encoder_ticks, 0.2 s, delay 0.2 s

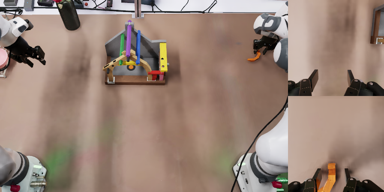R joints -5 46 -13 -90 12 134 -18, 668 -713 18, -1 -1 -100, -8 -100 1, 48. L joints -39 -24 34 -144 -1 126 -7, 425 458 262, 0 -25 -97, 2 -97 25, 59. Camera -188 0 1147, 45 -2 -89, -1 -100 1
1992,2569,1902,1020,2186,3578,1849,48,1608,1772,2433,414,2040,3477,1967,59

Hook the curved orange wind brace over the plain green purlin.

1985,2578,1910,1029,2189,3584,1842,47,1608,1772,2433,414,2040,3477,1967,60
